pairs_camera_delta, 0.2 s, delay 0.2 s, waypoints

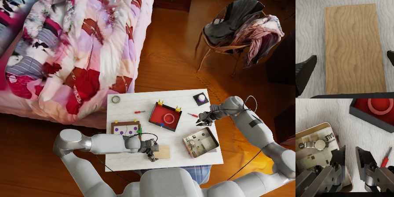R 322 166 1249, -41 42 81, -7 -90 43, 18. L 67 364 1315, 50 36 79, 4 90 -44, 99. Camera 1391, -1 -44 -90

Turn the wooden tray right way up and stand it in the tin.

R: position x=+0 y=+0 z=+0 rotation rx=-0.2 ry=+0.2 rz=+0.1 grip=-1 | L: position x=+4 y=+4 z=+6 rotation rx=-0.1 ry=-0.1 rz=-0.3 grip=+1
